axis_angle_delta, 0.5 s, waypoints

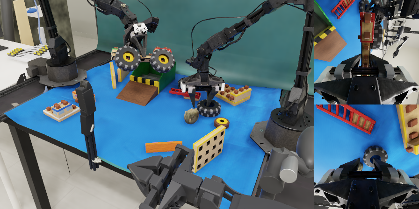R 61 -165 35, -1 0 -100, 56 -83 0, 43. L 24 60 190, -39 -66 -65, -32 -56 76, 31. Camera -777 -448 546, 75 42 -51, 49 -87 0

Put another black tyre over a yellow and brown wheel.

right position: 0.0 -0.1 -0.1; rotation: -0.50 0.22 0.84 0.2; gripper: 0.0
left position: 0.0 0.0 0.0; rotation: 0.87 0.43 0.25 0.1; gripper: 0.0
